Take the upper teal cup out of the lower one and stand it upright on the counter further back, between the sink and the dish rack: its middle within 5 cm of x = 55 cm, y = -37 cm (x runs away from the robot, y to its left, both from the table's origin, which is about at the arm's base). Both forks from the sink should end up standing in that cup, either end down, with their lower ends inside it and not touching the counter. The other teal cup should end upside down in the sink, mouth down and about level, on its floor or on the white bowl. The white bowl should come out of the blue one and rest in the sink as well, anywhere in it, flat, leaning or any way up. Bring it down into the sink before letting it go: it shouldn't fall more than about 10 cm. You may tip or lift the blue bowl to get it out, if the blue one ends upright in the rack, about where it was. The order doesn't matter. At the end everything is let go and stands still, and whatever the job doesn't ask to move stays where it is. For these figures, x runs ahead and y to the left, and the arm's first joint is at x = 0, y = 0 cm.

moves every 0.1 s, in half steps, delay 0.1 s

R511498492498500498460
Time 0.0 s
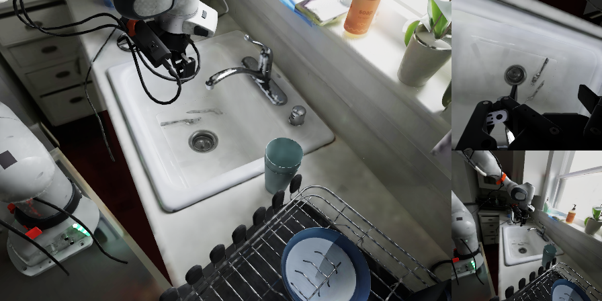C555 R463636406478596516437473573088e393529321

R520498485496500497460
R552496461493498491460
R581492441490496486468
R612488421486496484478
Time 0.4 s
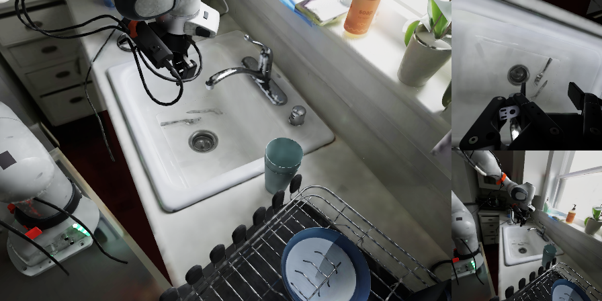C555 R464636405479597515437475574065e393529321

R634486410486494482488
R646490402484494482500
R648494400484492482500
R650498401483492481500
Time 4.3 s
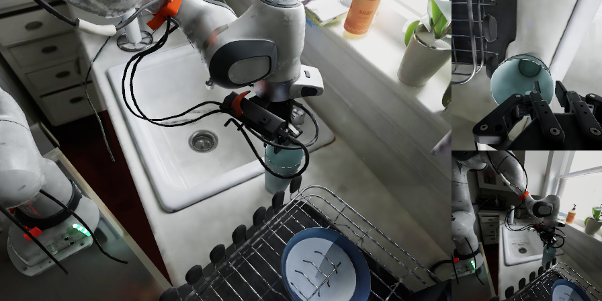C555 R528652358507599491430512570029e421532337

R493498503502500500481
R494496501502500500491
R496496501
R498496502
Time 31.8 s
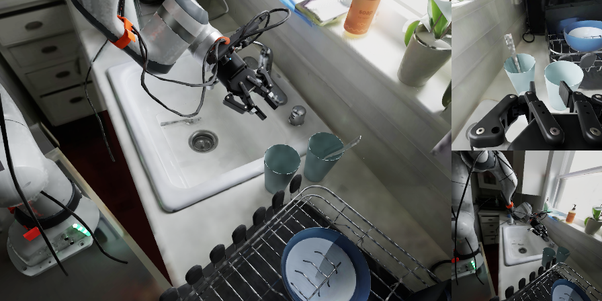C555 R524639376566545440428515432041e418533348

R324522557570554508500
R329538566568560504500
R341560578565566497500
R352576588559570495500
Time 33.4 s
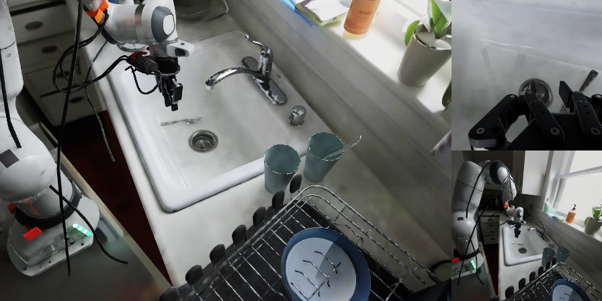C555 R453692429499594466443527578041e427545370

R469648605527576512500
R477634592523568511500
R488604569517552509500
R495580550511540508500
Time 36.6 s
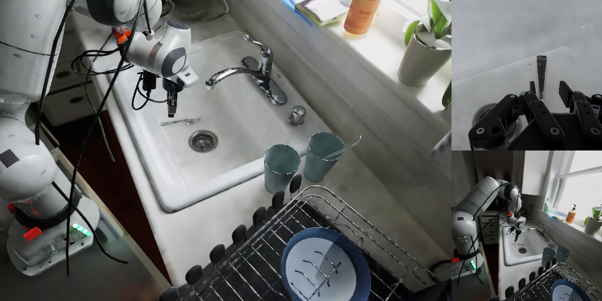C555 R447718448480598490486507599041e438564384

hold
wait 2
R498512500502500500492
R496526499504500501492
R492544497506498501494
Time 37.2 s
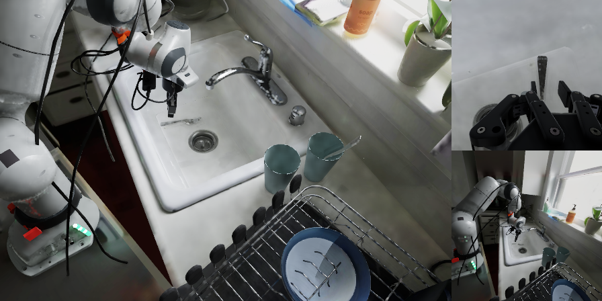C555 R447719448480598490486507599035e438564384

R490560497506498501500
R490566499506498503500
R492564503506498503500
R495554505506498503500
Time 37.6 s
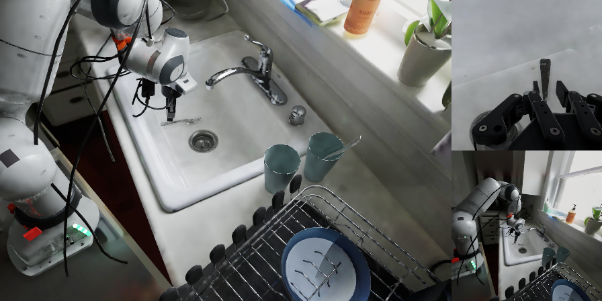C555 R445724446480598492486505599032e439566385

R497546508506498501500
R499536510
R499532510
R499526510
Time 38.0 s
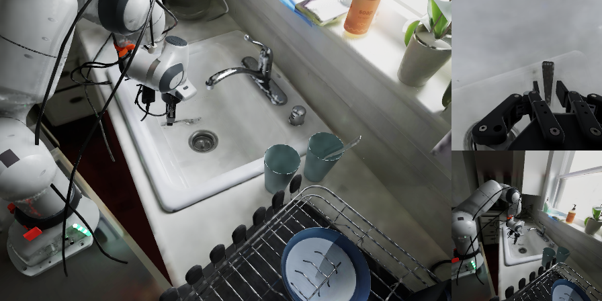C555 R445729446480598494486503599032e441569387

R499524510
R501522510
R501520510
R503520510
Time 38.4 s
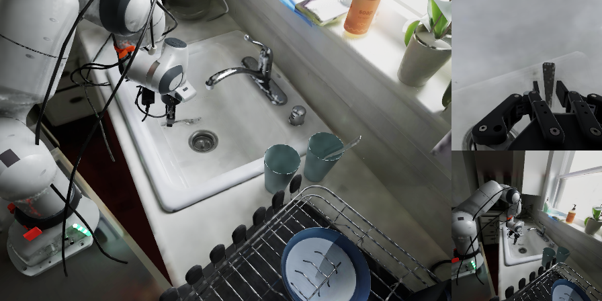C555 R444730445480598494486503599032e441570387

R502518512
R500518512
R500518512
R501518510502498502469
R503514510502498502469
R503508507502498502472
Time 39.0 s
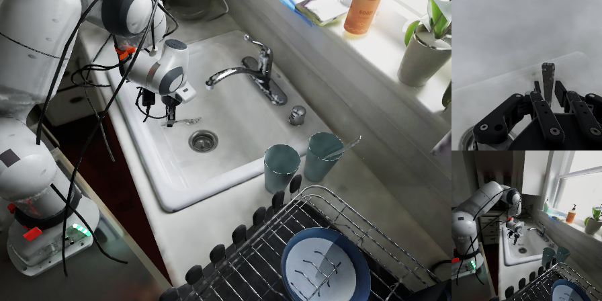C555 R444732446480598494485503599023e441571388

R501502504502500500483
R500500502500500500486
R498502500500500500486
R498500498500500500486
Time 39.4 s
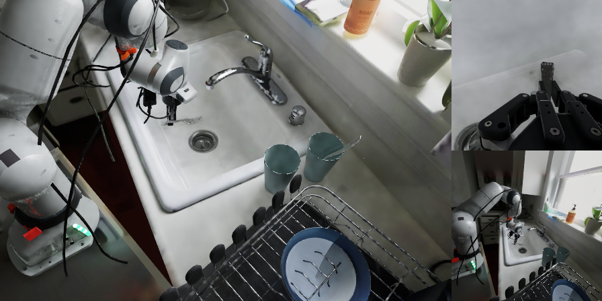C555 R445732447480598495485502599015e442572388

R498502498
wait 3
R502488498
R506476499
R514444498
R523414497
R523404495
R516404488
R503424480
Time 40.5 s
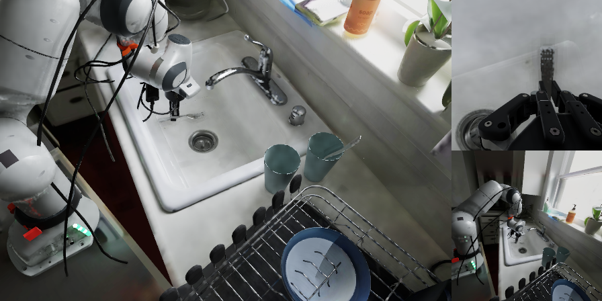C555 R449726449481598497485500599015e442569386

R493446477495500503490
R487462476495500505490
R487470478495500505490
R489470480495500503490
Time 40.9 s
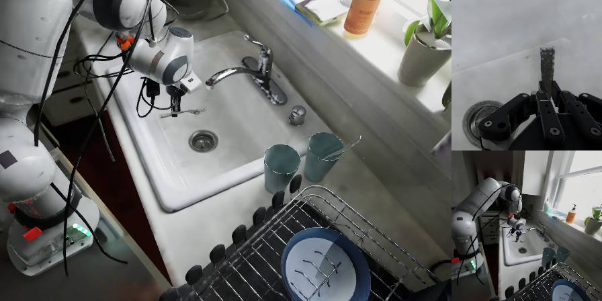C555 R450722449481598497486500599015e441565384

R491470480495498503490
R492472485
R496478489
R497486493
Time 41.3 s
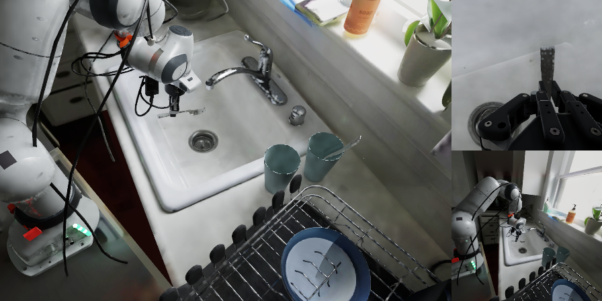C555 R449719447480598496485501599015e440564383

R499496496
hold
R500506502
R501506504
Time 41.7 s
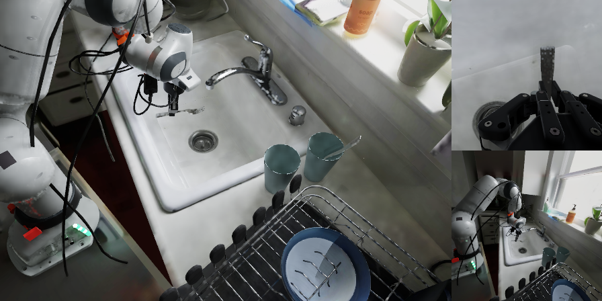C555 R448717446480598495485502599015e440562382

R503506505
R503506505
R503506505
R501506504
R501506506
R501506506
R501504506
R503504507
R503502507
R501502504
hold
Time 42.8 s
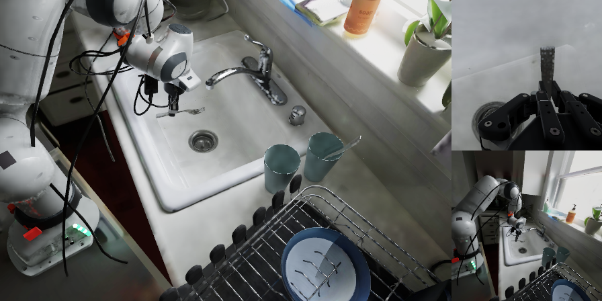C555 R448718446479598495485502599015e440562382

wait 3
R505492495496496497490
R508482487494492497490
R519458464485480492490
R531434442477468489490
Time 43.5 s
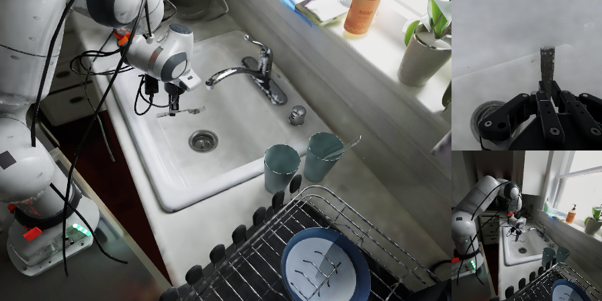C555 R449718446479598494483502599015e439562382

R547398412464452483490
R558370391457442478490
R569354375453438475490
R570346365451436473490
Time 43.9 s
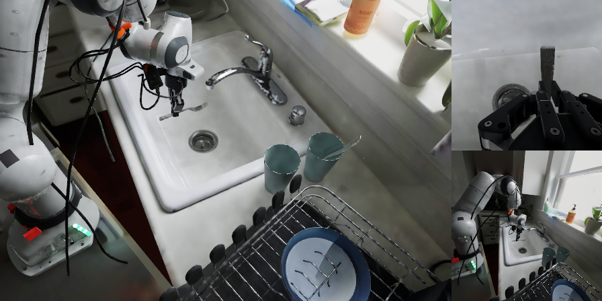C555 R455707437489596476462518591015e434555379

R572348355449436472490
R571352349449438474490
R571356347449440474490
R573358347451442475490
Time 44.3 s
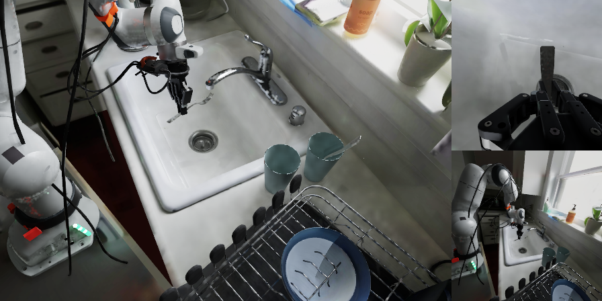C555 R465688419511588453439543567015e425545372

R576360351451442477490
R582360354449444478490
R593362362448444482490
R602364369445446486490
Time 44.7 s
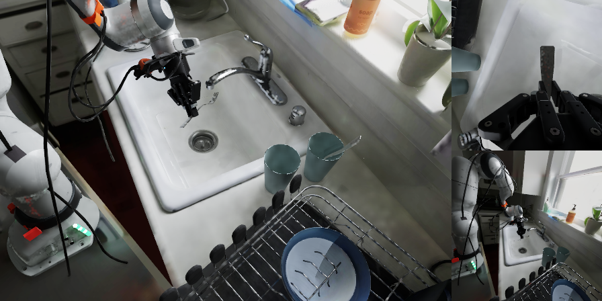C555 R478670400535572440429562534015e419538363

R614368383445448490490
R623372393442450494490
R633380408441452500490
R641384418439456503490
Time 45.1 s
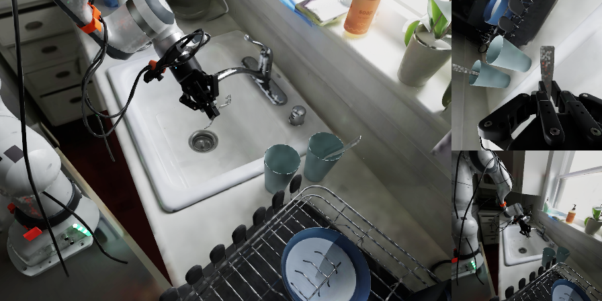C555 R495653385554552434428569495015e415534355

R648390427439458505490
R653392435436460507490
R656394442436462509490
R657394448436462509490
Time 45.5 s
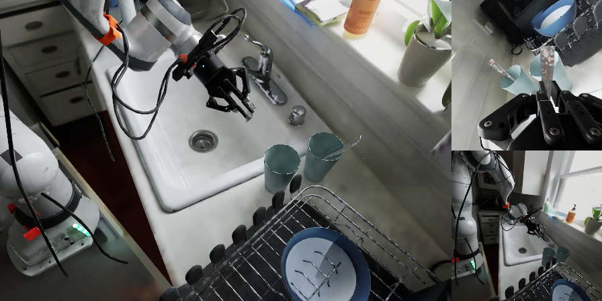C555 R517639374567534434430558459015e417534352

R660396453436462509490
R662402457438462509490
R664412459438462511490
R666418459439460513490
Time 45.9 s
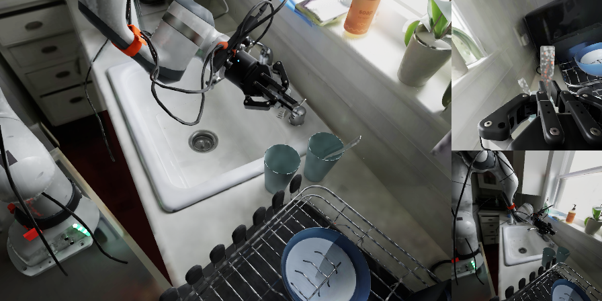C555 R541624366577516439438536431015e420534349

R659444461443464514490
R651466459450466513490
R620504469462474511490
R594532481470480510490
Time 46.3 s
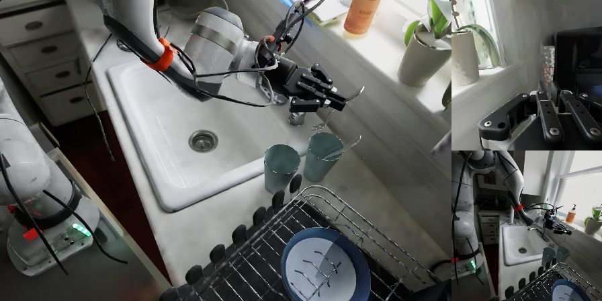C555 R563615358586506450449510414015e425535347

R557568500482486510490
R531592513491490509490
R516606518497492508490
R510610518501494506490
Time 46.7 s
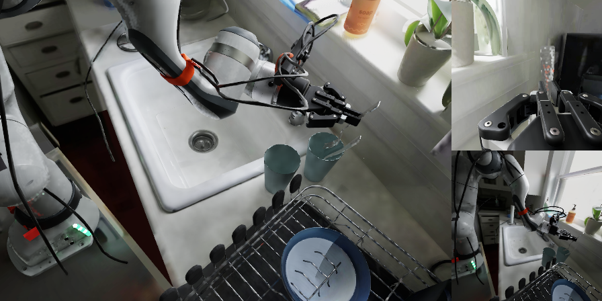C555 R570624355588506453453498412015e433539351

R507606519503494505490
R505600521506494503490
R505580519506494501490
R508562517506494499490
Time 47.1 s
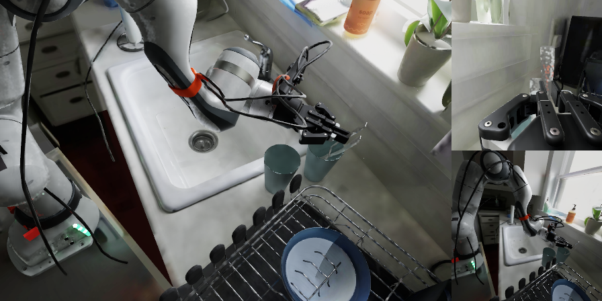C555 R569639356588509453454494412015e439544356

R508538515507496497490
R508524513507496495490
R508512511507496495490
R506506511507496495490
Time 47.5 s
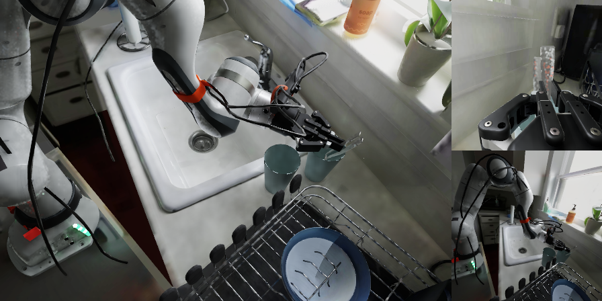C555 R569648357588511454454493411015e442547359

R507502509507496495490
R505500509507496495490
R505498509507496495490
R505498509507496495490
R505498509507496495490
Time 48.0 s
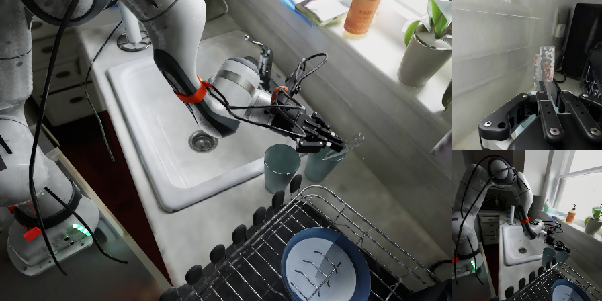C555 R569648357588511454454493411015e443548359

R505498509505496497490
R503500507
R501500504
hold
